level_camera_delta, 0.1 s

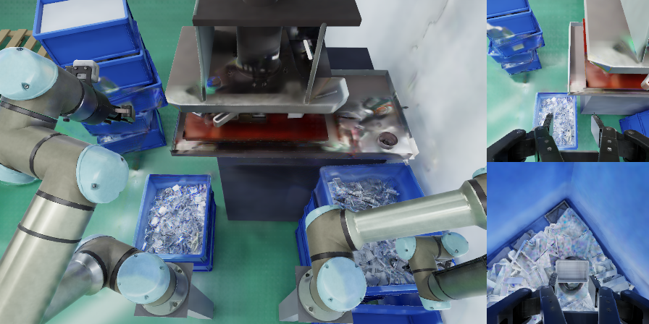R 663 1201 248, 0 100 1, -57 0 -82, 43. L -327 528 465, 0 87 49, 100 0 -1, 52. Camera 837, -1 85 53, 100 2 0

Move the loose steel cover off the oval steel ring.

R501518500500500500529 L500500500500500500499
